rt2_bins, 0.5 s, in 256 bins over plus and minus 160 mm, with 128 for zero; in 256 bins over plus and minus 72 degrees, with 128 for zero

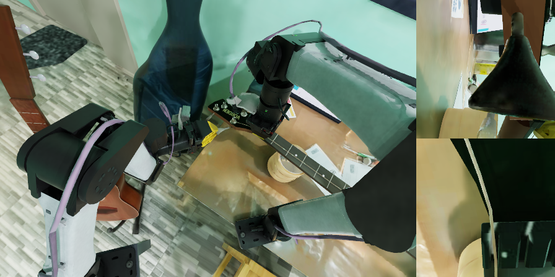R 240 -244 115, -16 -13 -98, 64 -77 0, 1. L 290 -124 62, 15 -99 -4, 11 -3 99, 15. Camera 60 -3 564, 38 -18 -91, -21 -97 10

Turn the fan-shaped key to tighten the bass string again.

0 128 127 128 127 128 128 255 128 128 128 131 111 127 247
